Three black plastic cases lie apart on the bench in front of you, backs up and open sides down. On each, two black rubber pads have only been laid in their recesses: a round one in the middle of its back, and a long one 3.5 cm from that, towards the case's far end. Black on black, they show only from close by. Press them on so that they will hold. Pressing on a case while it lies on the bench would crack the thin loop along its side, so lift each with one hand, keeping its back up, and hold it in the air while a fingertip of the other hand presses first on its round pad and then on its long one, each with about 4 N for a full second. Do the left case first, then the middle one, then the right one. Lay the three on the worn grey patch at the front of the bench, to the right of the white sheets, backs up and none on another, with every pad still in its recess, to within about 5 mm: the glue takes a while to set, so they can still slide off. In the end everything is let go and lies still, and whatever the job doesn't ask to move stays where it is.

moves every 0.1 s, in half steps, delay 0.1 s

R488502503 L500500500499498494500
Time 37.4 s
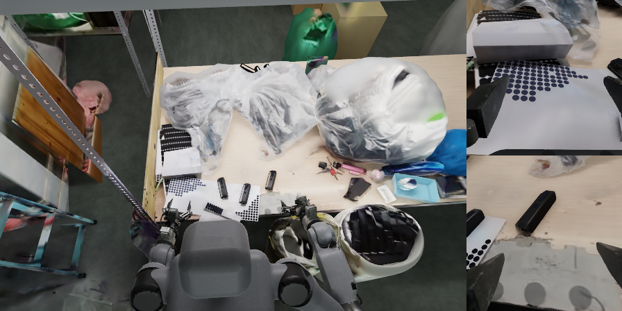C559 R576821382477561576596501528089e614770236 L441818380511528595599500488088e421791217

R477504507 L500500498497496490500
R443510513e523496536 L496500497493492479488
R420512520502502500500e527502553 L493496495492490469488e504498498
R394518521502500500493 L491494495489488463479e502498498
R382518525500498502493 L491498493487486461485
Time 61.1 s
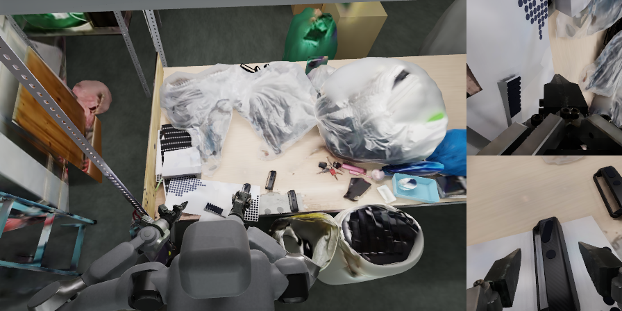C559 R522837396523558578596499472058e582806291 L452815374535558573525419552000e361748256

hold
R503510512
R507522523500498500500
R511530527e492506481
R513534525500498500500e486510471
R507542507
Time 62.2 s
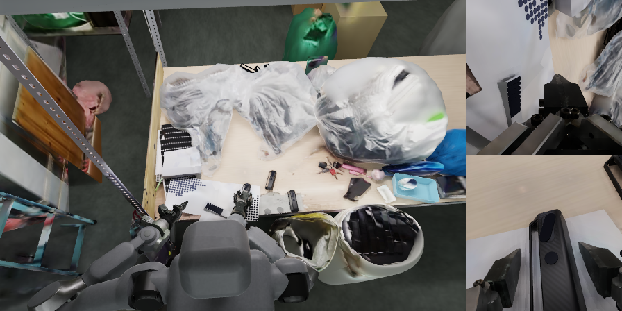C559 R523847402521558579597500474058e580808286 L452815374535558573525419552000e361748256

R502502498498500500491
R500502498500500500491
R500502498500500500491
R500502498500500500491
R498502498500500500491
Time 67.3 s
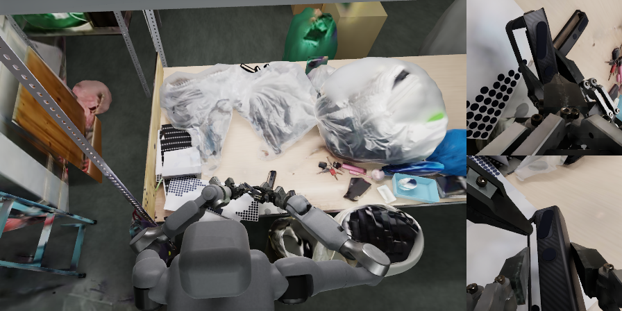C559 R528831397436557552562499578042e630758290 L529823392558571540559430540000e414797314

L515516506
L504518503e493492509
L502516500e489490507
L496516502
L498514500
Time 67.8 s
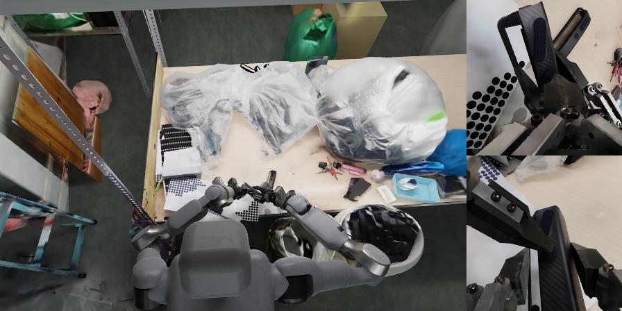C559 R528831397436557552562499578042e630758290 L533826394558571540559430540000e415796316

L498514500
L498514498
L498512498
L498508496
L498508496
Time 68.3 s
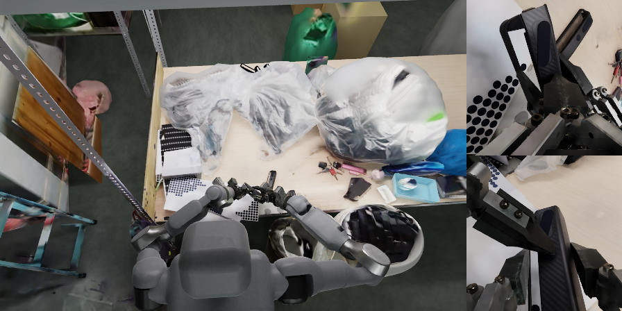C559 R528831397436557551562500578042e630758290 L533828394558571540559430540000e415796316

L498508496
L498506496
L498506496
L498506498
L498506498
L498504498
L498504498
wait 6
L502500502
L506498501
L506494501e498490514
L506490501e494486517
L504484501
L504480503
L502476504
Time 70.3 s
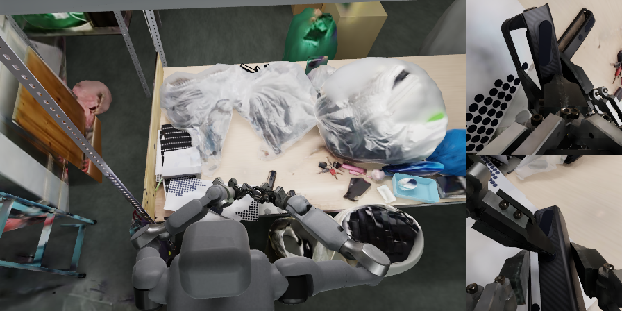C559 R528831397436557551562499578042e630758290 L533828394557572540559431541000e414795318

L499470508
L488472516
L481474525
R502504498 L479482527
R502504498 L483488526
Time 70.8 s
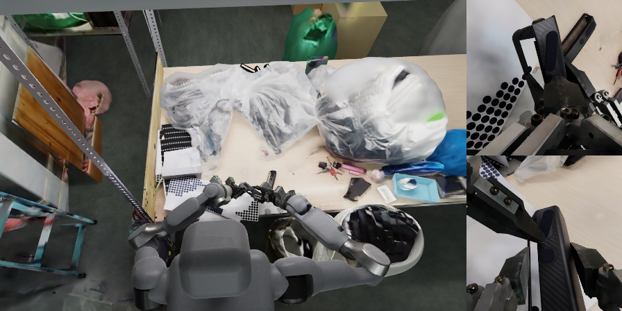C559 R528831397436557552562499578042e630758290 L529827395557573539560431542000e412794318

L490494519
L499496512
L505492507
L505492505
L505490505
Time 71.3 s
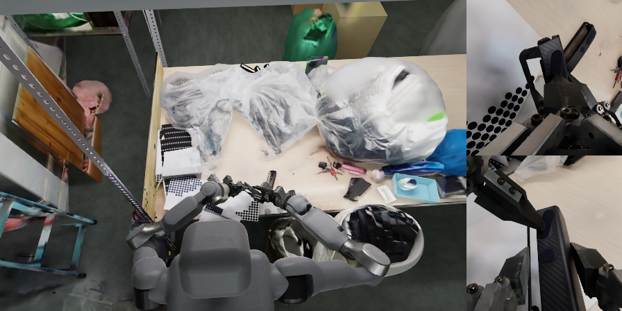C559 R528831397436557552562499578042e630758290 L527828398557572539559431541000e411793318

L505490505
L505490505e497492508
L505492505e495492509
L505496505
L502498504
L502504502
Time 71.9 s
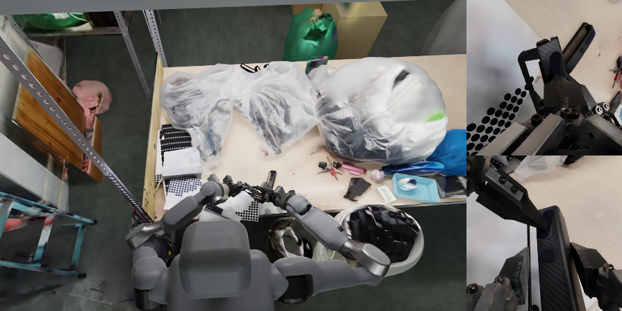C559 R528831397436557552562499578042e630758290 L527828398557572540559430541000e410793318

L504508501
L502506500
L500504500
hold
hold
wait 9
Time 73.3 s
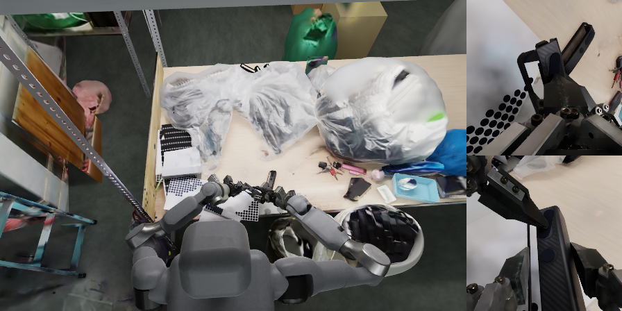C559 R528832397436557552563499578042e630758290 L527829398558571540559430541000e410793318

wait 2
L500498500
hold
L500496500
L500496500
L500494500
L502494500
L502492500
L502492500
L502492500
L502490500
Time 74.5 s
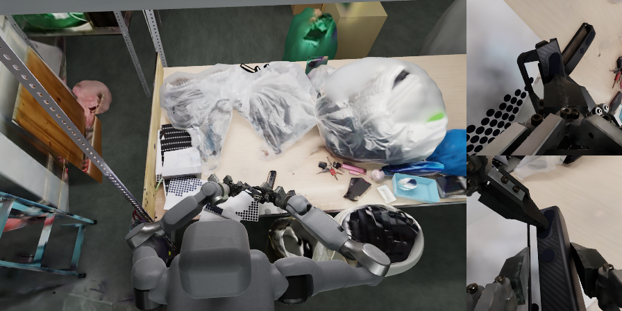C559 R528831397436557552562499578042e630758290 L527828398557572540559430541000e410792318

L502490500
L502486502
L502482502
L504482501
L504486501
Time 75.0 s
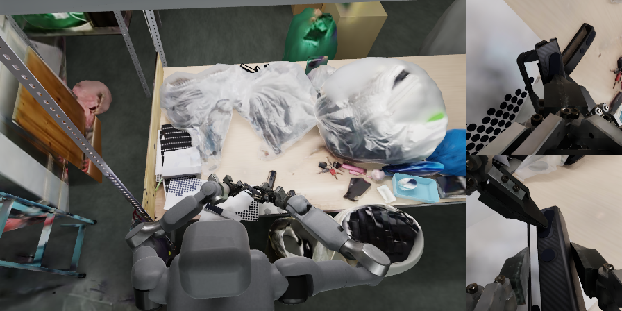C559 R528831397436557552562499578042e630758290 L527828398557572539559431541000e410792319

L504488501
L506488501
L506488501
L504488501
L504490500
L504494500
L502496500
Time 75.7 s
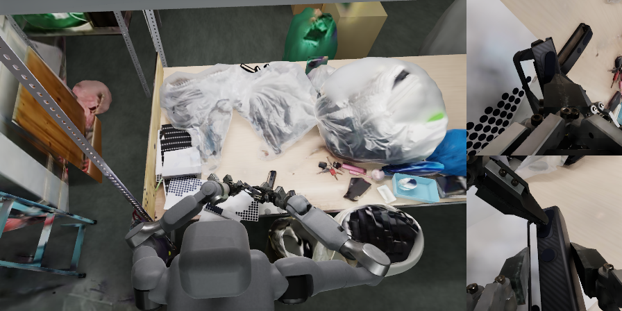C559 R528831397436557552562499578042e630758290 L527827398557572540559430541000e410792319

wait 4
R508500499500506500490 L489480493
R518502498500510500490 L478460485
R537506489500520500490 L453444478
R555508489500532500490 L436440470502496500500
R568514480498538500490 L413454466504488498500
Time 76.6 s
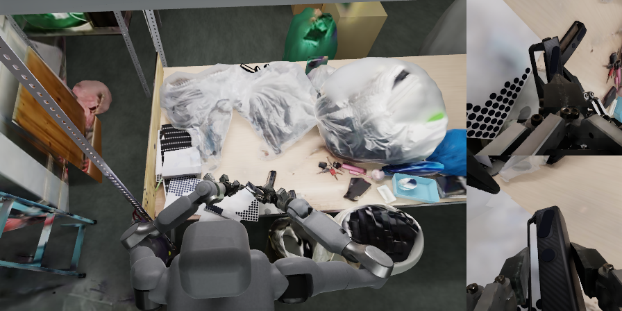C559 R534831398443557560572499570042e632755287 L521818395557572540559430541000e404790316

R572514477498540500490 L404474457503482496500e429502416
R575514475498542500490 L395490452502482498500e429500400
R573514475500542500490 L397488452502482498500
R573516475498542500490 L409488461504484498500
R572516477498542502490 L423490463502486498500
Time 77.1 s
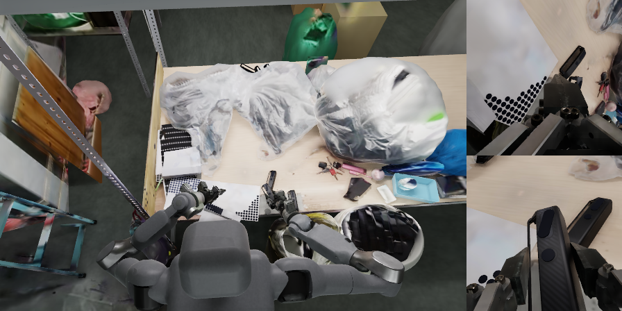C559 R554834395470556577593499536042e635747281 L496812386552569551550427547000e387787298

R568516481500540500490e498510480 L450496474500490498500
R566522482498540500490e495524478 L470498486
R538538485498526502490 L487502492
R513552490500510502490 L494504497
R507550495 L500504496
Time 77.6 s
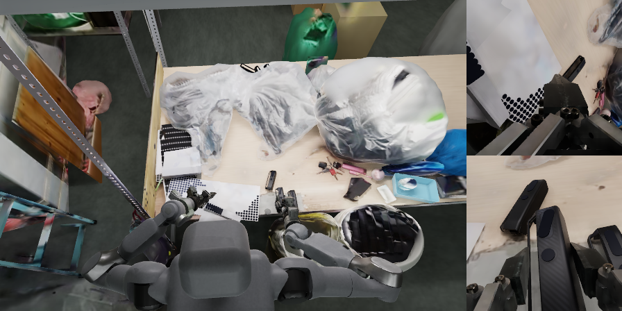C559 R569839392494556582600499508042e635749277 L486810382550568554546426549000e379783288

R503542496 L500504496
R500526498 L500504498
R498518498 L498504498
R498506500 L498504498
L500504498
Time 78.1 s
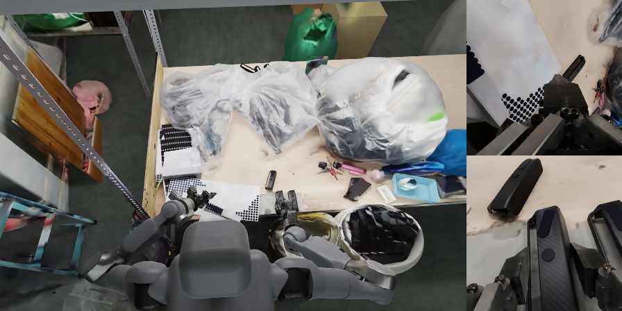C559 R570848391495557582600500506042e632756276 L487810382550568554546426549000e379783288

hold
hold
R500500500500500500514
R500500500500500500512
R500500500500500500509
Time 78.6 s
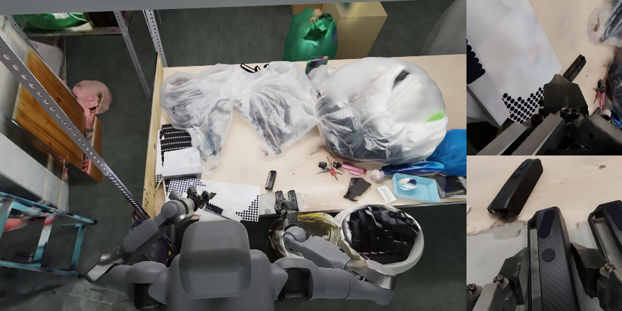C559 R570848391495557582600500506047e632756276 L487810382550568554546426549000e379783288

hold
hold
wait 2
R500488500
R500476500
R498448502
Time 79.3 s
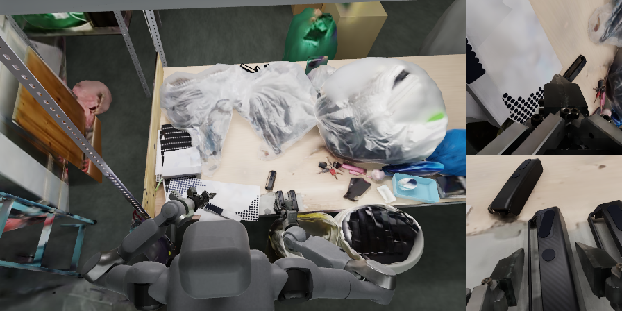C559 R570847391495557582600500506052e632756276 L487810382550568554546427549000e379783288

R498428502
R484432532500512500500
R471450560500524500500
R449476591502532504507
R447498605502536504507
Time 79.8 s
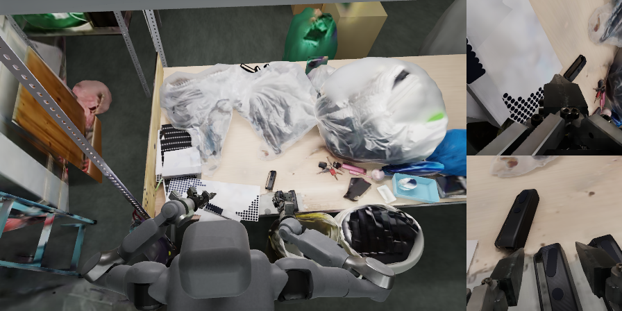C559 R569836398507558581600498493053e629761279 L487810382550568554546427549000e379783288

R449512595500532504508
R456510582500526504500e385616565
R471506556500518502500e419572542
R484504532498512502500
R496500515
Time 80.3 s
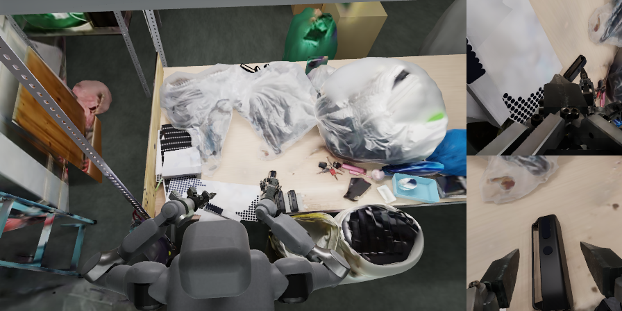C559 R559838416524558578596500471062e606792292 L487810382550568554546427549000e379783288

R499500504
hold
hold
R505514511
R509524523
R509532525
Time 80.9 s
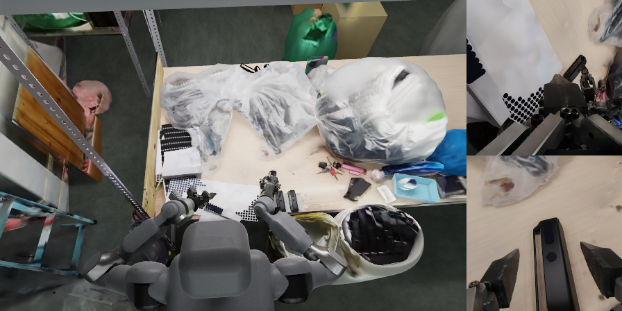C559 R560839419525559577595499469062e604793294 L487810382550568554546427549000e379783288

R507536521
R503538512
R502534504
R500524500
R500516498
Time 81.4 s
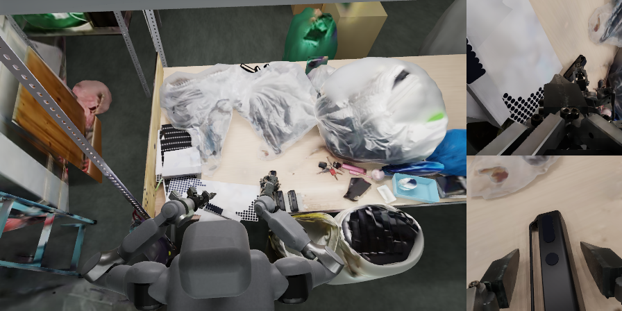C559 R561847423525559577595499469062e602794295 L487810382550568554546427549000e379783288

R500510498500500500495
R500506498500500500495
R500504498500500500491
R500502498500500500491
R500502498500500500491
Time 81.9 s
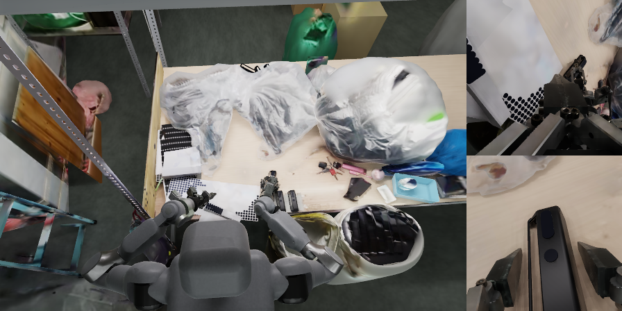C559 R561848423526558577595499469055e602794295 L487810382550568554546427549000e379783288

R500502498500500500491
R498502498500500500491
R498502498500498500491
R500502498500498500491
R500502498500500500491
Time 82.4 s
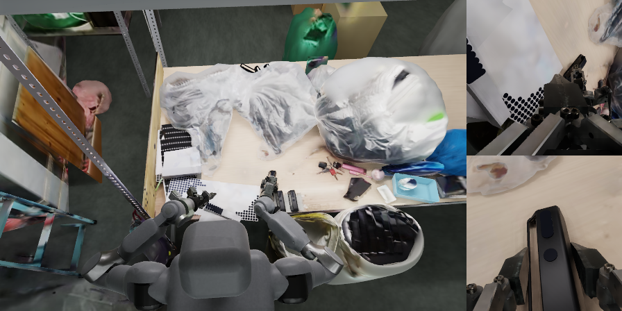C559 R561848423525558577595499470043e602794295 L487810382550568554546427549000e379783288

R500502498500500500495
R502500498500500500495
R502500500500500500495
R500500500500500500506
hold
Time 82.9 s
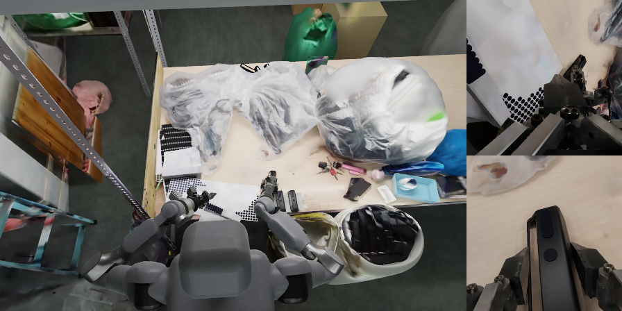C559 R561848423525558578595499469042e602794295 L487810382550568554546427549000e379783288

hold
R500488500500500500490
R500474500
R498444500500498500490
R496416502502496500490
R479422496504478501490
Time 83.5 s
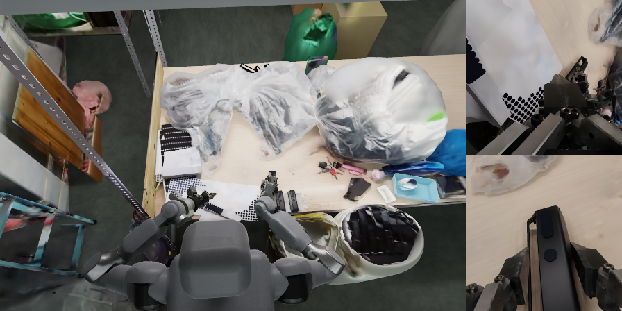C559 R560844421524560576596498471042e604792294 L487810382550568554546427549000e379783288

R464442484504462501490
R466470468502456498490
R461482464502454498490
R461488464502452498490
R461490464502452498490
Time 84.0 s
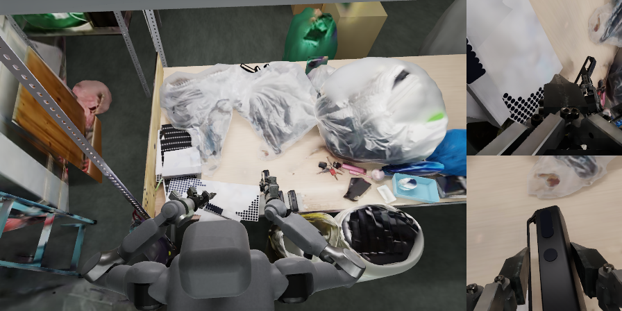C559 R550834415495559581600500506042e618779290 L487810382550568554546427549000e379783288

R463490464502454498490 L512500502
R461490464502454498490 L527502505500504500500
R462490466502454500490 L562502511498512502500
R464488470502456500490 L585504516499518504500
R466488472502456498490 L607504519498522502500
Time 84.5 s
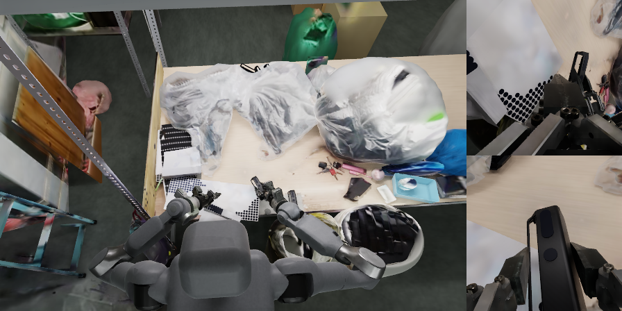C559 R537833405461558571588501548042e628763288 L495812382552569550550428548000e385787294

R464488472502454498490 L610508523498522502500
R469488480502460500490 L602518528498518502500e585526572
R474488485504466500490 L592530531499514504500e582522560
R483490494504478500490 L570542530498508502500
R492492501502488500490e496508502 L552544530
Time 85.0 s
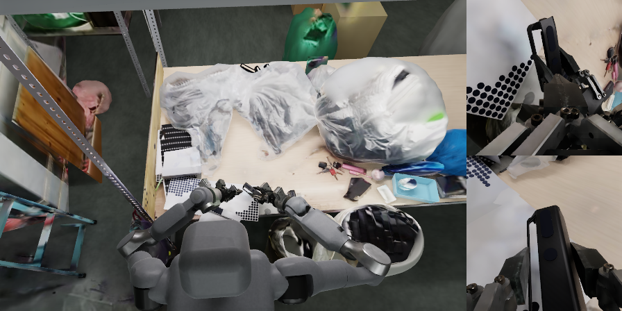C559 R528832396439558553565500576042e631758290 L521816388558571540558429540000e404793311

R497492504 L527536523
R499492506 L518520512
R500496504 L505506509
R499496504 L502500504
R499494504 L500496504
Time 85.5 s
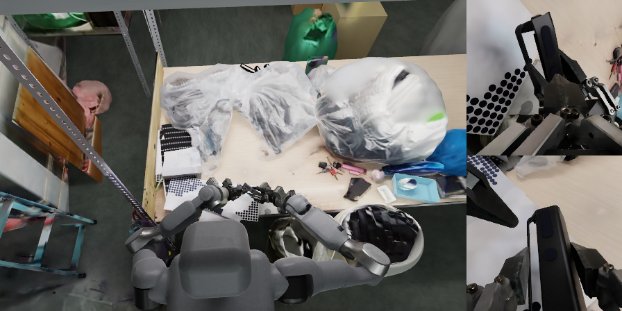C559 R528832396437558551563500578042e630758290 L527823391558571539559430540000e410795314

R499494504 L500496504
R500496502 L500496502
L500496502
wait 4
L508500503
L517502506
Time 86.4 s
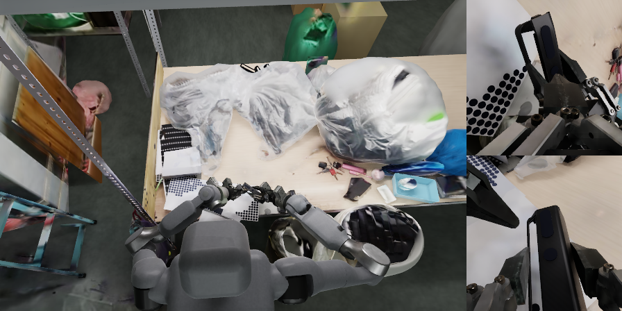C559 R528831397437558551563500578042e630758291 L527822392558571540559430540000e410795315

L525508509
L526512511
L521516509
L515516508
L507518505
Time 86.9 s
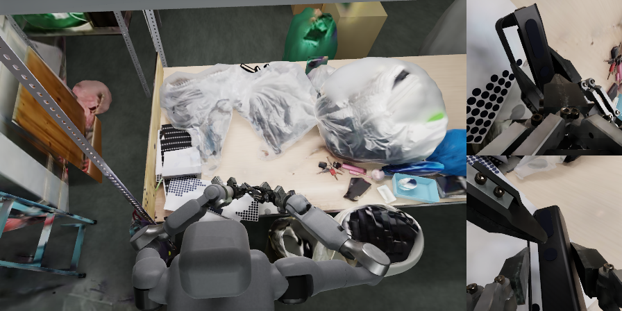C559 R528831397437558551563500578042e630758290 L533824393558571540559429539000e414795317

L500518502
L498518500e493494505
L500518498e493492507
L496516500
L498514500
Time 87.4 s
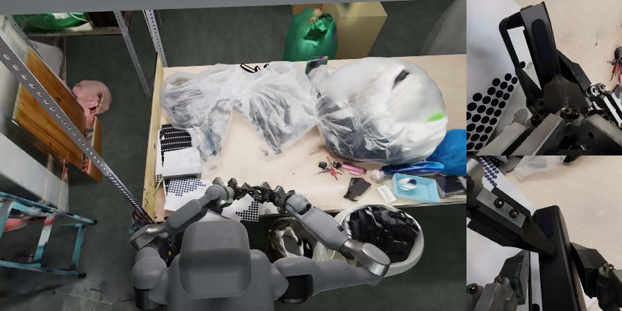C559 R528831397437558551563500578042e630758290 L533827394558571540559429539000e414795317

L498512500
L498508498
L498506498
L498506498
L498506498
L498506498
L498506498
L498506498
L498506498
L498504500
L498504500
L498504500
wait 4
L502500502
L506498501
L506494501
L504490501
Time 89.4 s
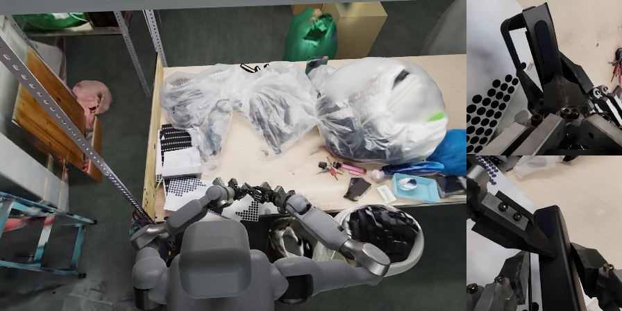C559 R528832397437558551563499578042e630758290 L534828394558571540559429540000e414795317

L504484501e498488516
L504480501e496486519
L500474504
L497470504
L488474514
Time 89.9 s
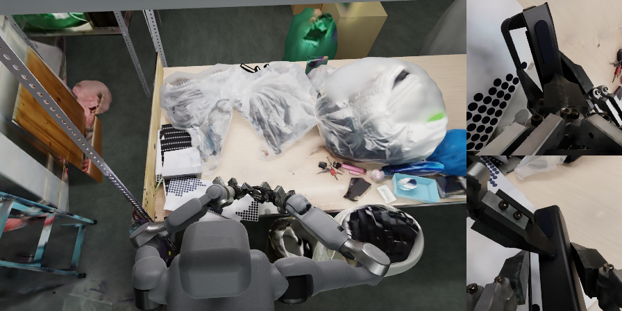C559 R528831397437558551562499578042e630758290 L533827394557572539559431541000e413793319

L480474521
R502504500 L481482523
L483488522
L492494515
L497496510
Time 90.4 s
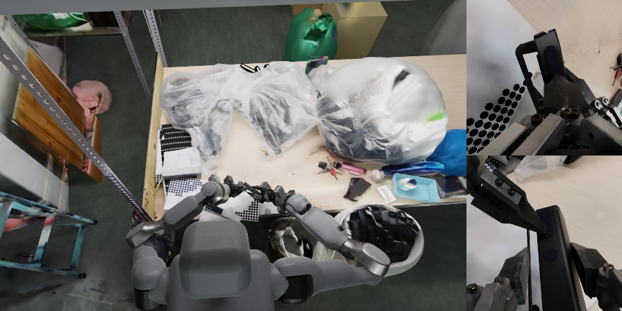C559 R528831397437558551562499578042e630758291 L528827397557572539560431541000e410792319

L505492505
L504490503
L504490503
L504490503
L504490503
L504492501
L504496501
L504500500
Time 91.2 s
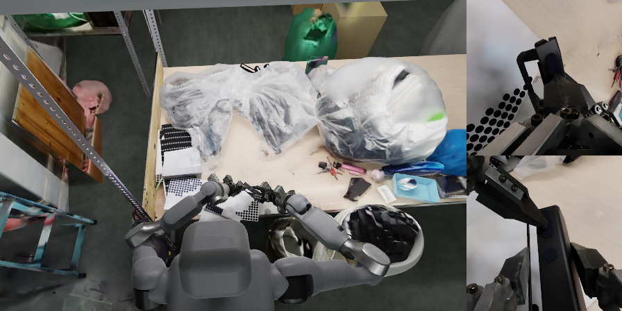C559 R528831397437558551563499578042e630758291 L527828398558571540559430540000e409792319

L502506500
L502510500
L502508498
L500506498
L500504498
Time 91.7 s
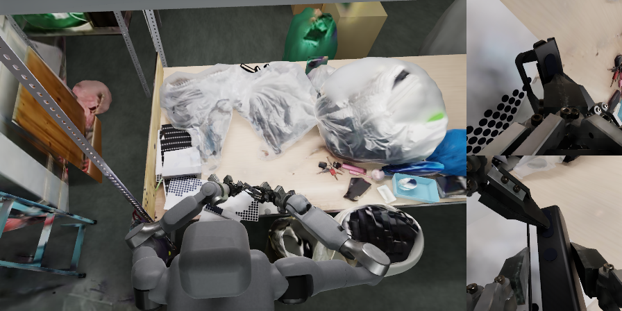C559 R528831397437558551563500578042e630758291 L528828398558571540559429540000e410792318

L500504498
L500504498
L500504498
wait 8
L500500500
hold
L500498500
L500496500
L500496500
L500494500
L500494500
L500492500
L500492502
L502490502
L502490502
L500488502
L502484502
L502480502
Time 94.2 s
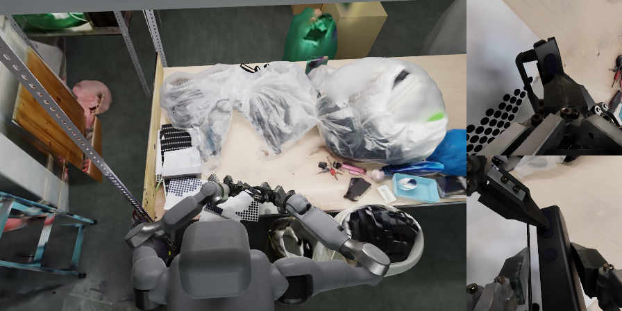C559 R528831397437558551562500578042e630758291 L527828398558571540559430540000e410792318

L502482504
L503484506
L503484506
L503484506
L503484506
L502488504
